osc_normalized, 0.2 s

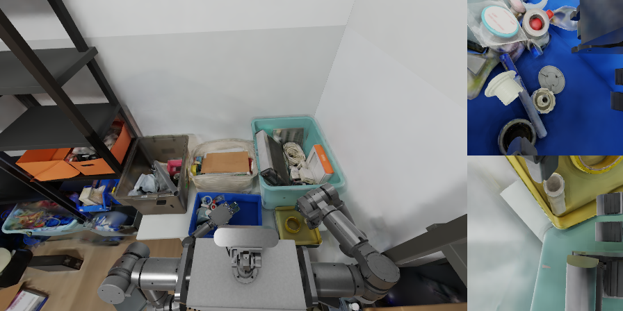R 367 -381 155, 20 -41 -89, -93 -38 -3, 58, tips -59 -59 141, -74 -125 141, -51 -144 139, -6 -90 64. L 366 97 78, 8 0 -100, 93 -35 8, 108, tips -60 56 144, -85 176 130, -64 204 126, -11 105 32. Camera -111 8 1214, 66 5 -75, 3 -100 -3

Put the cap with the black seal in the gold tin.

[0.000, 0.000, 0.000, 0.000, 0.000, 0.000, 0.03, 0.000, 0.000, 0.000, 0.000, 0.000, 0.000, 0.000, 0.000, 0.000, 0.000, 0.000, 0.000, -0.003, 0.007, -0.006, 0.000, 0.000, 0.000, -0.71, 0.000, 0.000, 0.000, 0.000, 0.000, 0.000, 0.000, 0.000, 0.000, 0.000, 0.000, 0.000]
